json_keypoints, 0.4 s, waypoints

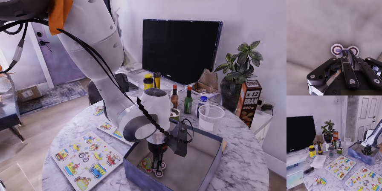R 496 -169 32, 1 -1 -100, -91 -42 -1, 12. Camera 147 -421 599, 66 58 -48, 64 -77 -6
{"arm": {"points": [494.4, -167.6, 152.1, 510.6, -162.5, 32.3, 481.5, -176.0, 32.1]}}

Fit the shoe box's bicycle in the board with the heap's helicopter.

{"arm": {"points": [461.8, -134.1, 294.8, 472.1, -133.7, 174.8, 452.2, -135.9, 174.8]}}
